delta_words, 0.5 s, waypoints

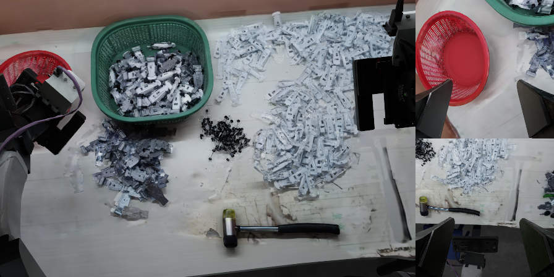R 280 644 315, -5 87 49, 99 -1 12, 87. L -317 823 402, 18 66 73, 73 40 -55, 86. Camera 963, 0 92 39, 100 0 0

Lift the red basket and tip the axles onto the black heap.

R right 0 L down 1 near 5 tipright 1 open 1
